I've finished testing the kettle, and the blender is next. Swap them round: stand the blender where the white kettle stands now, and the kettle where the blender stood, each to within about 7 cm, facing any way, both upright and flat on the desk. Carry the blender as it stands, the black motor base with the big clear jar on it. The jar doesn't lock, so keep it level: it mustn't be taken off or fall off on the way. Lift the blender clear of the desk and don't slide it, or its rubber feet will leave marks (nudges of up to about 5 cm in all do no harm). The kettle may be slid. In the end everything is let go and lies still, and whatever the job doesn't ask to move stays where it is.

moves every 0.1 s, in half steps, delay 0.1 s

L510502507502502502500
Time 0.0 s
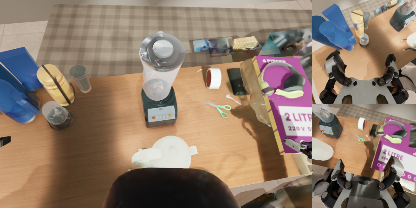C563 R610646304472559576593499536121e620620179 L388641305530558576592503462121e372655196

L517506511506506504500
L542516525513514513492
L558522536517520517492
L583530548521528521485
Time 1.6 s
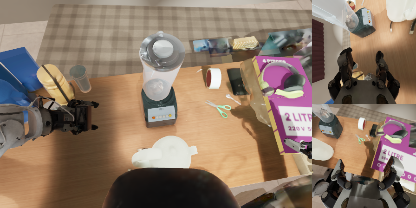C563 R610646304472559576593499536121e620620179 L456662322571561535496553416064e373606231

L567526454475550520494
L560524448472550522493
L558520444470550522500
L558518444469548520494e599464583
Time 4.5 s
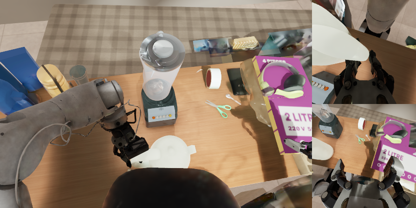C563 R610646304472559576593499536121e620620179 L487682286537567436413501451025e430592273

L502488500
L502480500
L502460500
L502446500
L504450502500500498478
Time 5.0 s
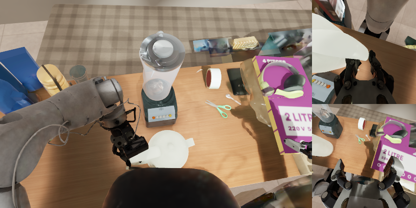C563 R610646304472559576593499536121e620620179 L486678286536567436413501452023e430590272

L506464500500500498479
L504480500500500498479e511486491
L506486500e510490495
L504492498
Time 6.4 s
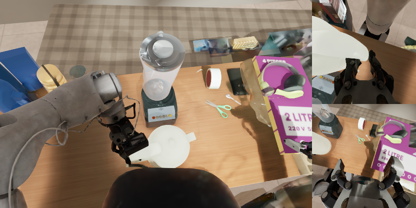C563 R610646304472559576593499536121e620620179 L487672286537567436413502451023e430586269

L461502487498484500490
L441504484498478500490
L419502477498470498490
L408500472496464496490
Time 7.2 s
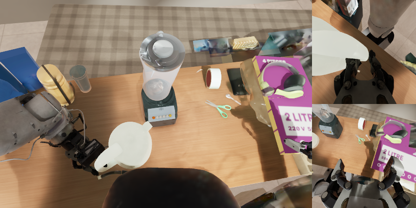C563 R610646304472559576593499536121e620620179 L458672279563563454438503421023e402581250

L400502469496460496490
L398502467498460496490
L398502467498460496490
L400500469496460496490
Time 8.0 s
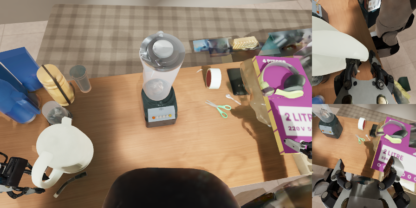C563 R610646304472559576593499536121e620620179 L418672268582556493490503401022e387580221

L455538483496484500490
L479544489498492502490e473530488
L496536494e475528486
L500526496
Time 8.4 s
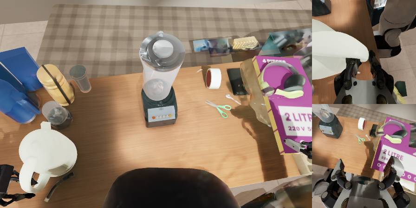C563 R610646304472559576593499536121e620620179 L410680266583556502501502400022e383584219

L500512498500500500525
L498506496500502500525
L498504494498502502520
L497510490
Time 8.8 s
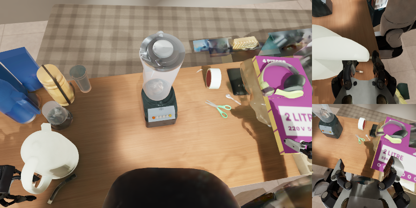C563 R610646304472559576593499536121e620620179 L411681267584554503501503400044e381587218

L497510490
L497510490
L497506492
L498504494
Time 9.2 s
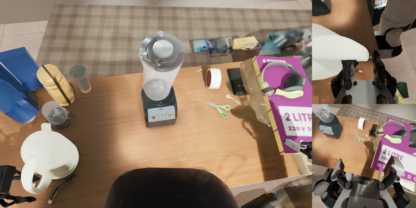C563 R610646304472559576593499536121e620620179 L410682266583555502501502400045e381587218

L498502496
hold
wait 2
L490494499
L480488501
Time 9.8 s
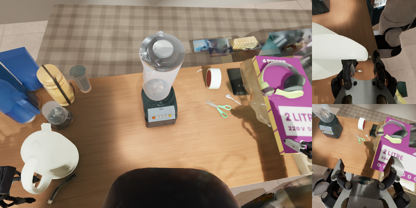C563 R610646304472559576593499536121e620620179 L410682266583556501500502400045e381587218

L454472503
L436458502
L459430517500490504500
L494406532500482506500
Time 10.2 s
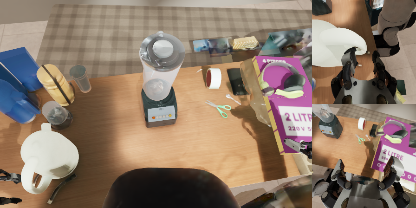C563 R610646304472559576593499536121e620620179 L402675266583555502501501400045e383584218

L539396541502480506509e565434462
L569402543502478506509e577432457
L593412548502476504513
L603426553502474502509
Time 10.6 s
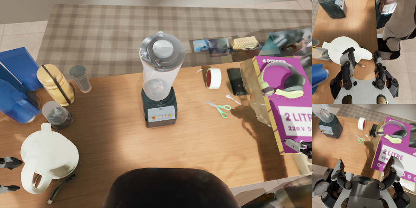C563 R610646304472559576593499536121e620620179 L410655275580559515519501402055e396572213

L617458556500474498515
L625484556498474494511
L629516555497476490517
L629534555497476488511
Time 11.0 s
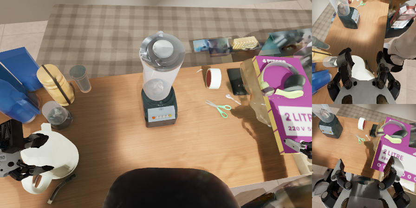C563 R610646304472559576593499536121e620620179 L433646289577555533539501408073e416562215

L629546553495476488517
L627546550495476488512
L623552552495478486516
L619558554495478486510e547520571
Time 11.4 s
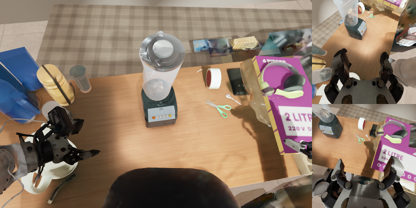C563 R610646304472559576593499536121e620620179 L458653303573547549558495418093e435561230

L610566557493480482513e518530585
L606568561493482478508
L592576568494482476510
L584582570494482474507
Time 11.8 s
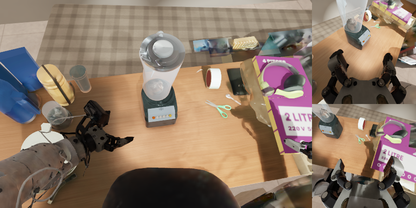C563 R610646304472559576593499536121e620620179 L478665317570538561570484430109e442568248

L567588571494482474508e478596619
L560590570494484474505e471610608
L544576565494486474505
L536568557496488476500
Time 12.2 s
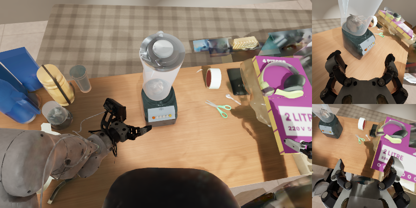C563 R610646304472559576593499536121e620620179 L490682332567528569574469440118e440586269

L523546540499490484500
L516530525499494490500
L509512513
L504502506
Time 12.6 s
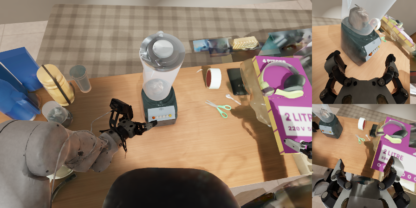C563 R610646304472559576593499536121e620620179 L494690338566523572574460445120e440598277

hold
L502496502
L502496502
L502496502
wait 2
R502500500e500498500
R506500502500502500500e498492500
R514498507502504498500e496482500
R521498509502506498500e492474499
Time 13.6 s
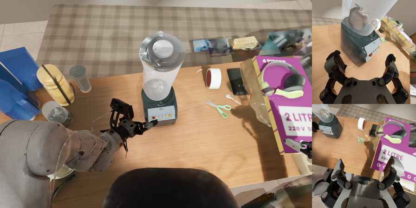C563 R611646305472559576594498535121e620619179 L495690339566522572573460445120e440599277

R527500512502508496500e490466503
R531498514504508494500e488456505
R535498516505508492500e485450509
R537498520503508492500e485442517
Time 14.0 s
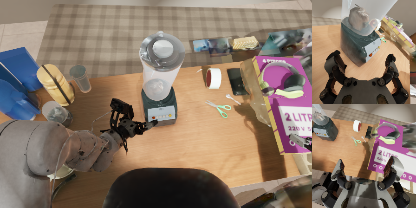C563 R616645308478556580595495530121e618611180 L495690339566522572573460445120e440599277

R534496524503506490500e482436525
R532494528505504486500e480432533
R526494534505502484500e475428540
R517496539503498484500e474428552
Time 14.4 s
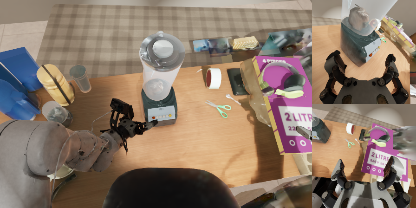C563 R622642313485553583596486526121e614599185 L495690339566522572573460445120e440599277

R507498547503494482500e472428564
R494500554503490482500e469432576
R476508559503486482500e466438586
R460516563501480484500e466446596
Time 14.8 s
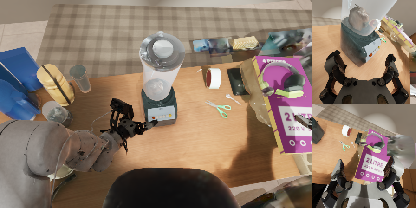C563 R623640324487551585592474530121e609585198 L495690339566522572573460445120e440599277

R444528566499476486500e463454606
R427538567499472488500e460466614
R410554564499468492500e460478618
R398566557496466498500e460492622
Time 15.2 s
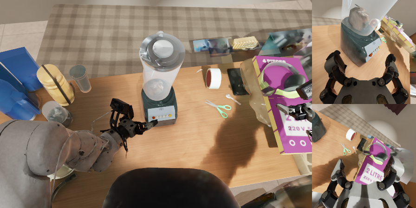C563 R610644337476550583583466545121e601577219 L495690339566522572573460445120e440599277

R387580549494464502500e458504619
R377588540494464504500e458518619
R370596525491464507500e458528614
R367598511489464513500e459540608
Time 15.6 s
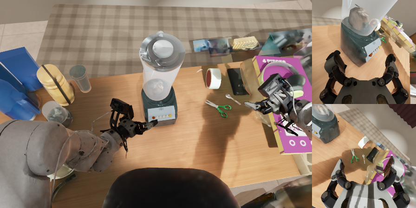C563 R586658347454550574570468564121e593578242 L495690339566522572573460445120e440599277

R370600499489466515500e459548600
R375598488489468517500e462554592
R381592478487470519500e465558580
R390584471487474521500e467560570
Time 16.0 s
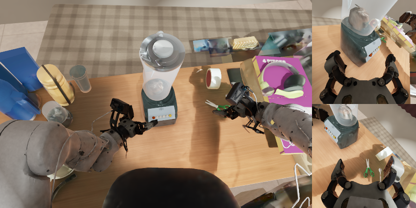C563 R560676347433547557555480581121e585587261 L495690339566522572573460445120e440599277

R402574467489476521500e470558560
R414564464489480519500e473554550
R428554467489484515500e477546539
R442542470491488513500e482538529
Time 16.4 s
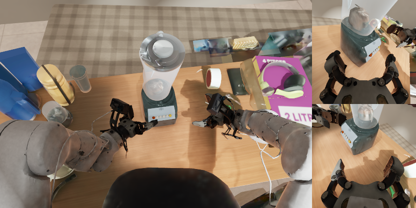C563 R541689341419540543544494590121e579598272 L495690339566522572573460445120e440599277

R459528479493492512500e487528521
R477518486496496506500e491518511
R490508495e496508506
R496502498
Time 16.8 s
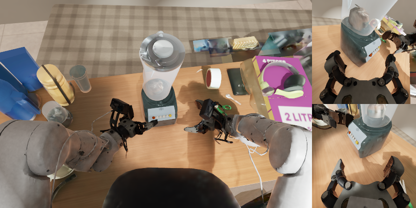C563 R535694337415536537540500592121e577603276 L495690339566522572573460445120e440599278

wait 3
R492506503 L501504508
R485512509 L505506514
R471524518500498500494 L509510519
R462534524500498500494 L511512521
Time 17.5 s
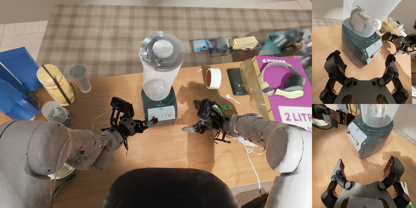C563 R532696339414536537540500592120e576605277 L495691341566522572574460445120e440600278

R456540523500500500492 L511514523
R461538521500500500495 L511514521
R473526514 L509510513
R479520513 L507508509
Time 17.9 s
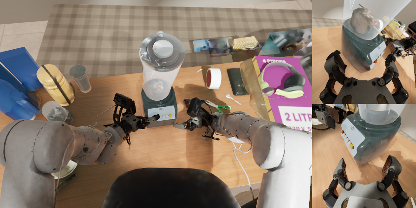C563 R525702343414535537540500592112e572611280 L497693346566522572574460445120e441603279

R479518515 L507508511
R481514509 L505506508
R484508507 L510504507
R484504507 L516504507
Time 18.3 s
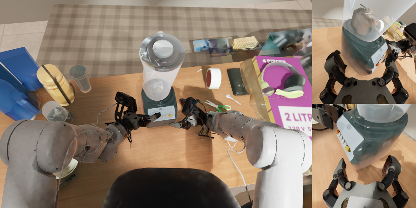C563 R521705345414535537540500592112e570614282 L498693348566522572574460445120e441604280

R486500505 L514504505
R490500499 L510500501e494504502
R490498497 L510500497500502500500e492502501
R494498498 L508498497
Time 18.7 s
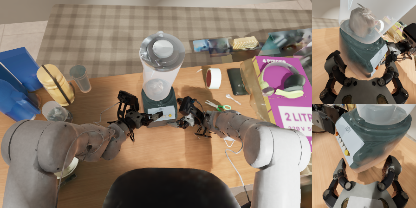C563 R519705346414535537540500592112e569615282 L500693349566522572574460445120e441605280

R494494500500498502494 L506500496500504498496
R492494499500498502494 L506498496
R494496502 L504500498
R492496499502498500488 L506498498
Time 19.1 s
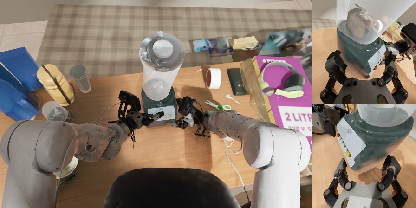C563 R518705346414535537539501592108e569615282 L501693349567521571572460444117e441605280

R490494499502498502488 L508496499
R488494497500496502491 L508496499
R488494495500496502495 L510496497
R488496495500496502495 L510496497
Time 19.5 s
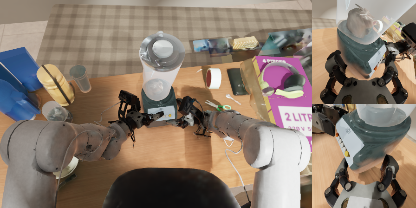C563 R518705346414535537540500592101e569615282 L501693349567521571573460444117e441605280

R488496495500498502495 L510496497
R486496495500498502505 L510496497
R486496495 L510496497
R488496495 L510496497
R488496495 L510496497
R486496495 L510496497
R486496495 L510496497
R488496495 L510496497
R488496495 L510496497
R486496495 L510496497
R484494495500496502490 L516492495
R480492495 L522488493
R476488494 L524484494502504496500
R472484496502496504490 L528480494502506494500
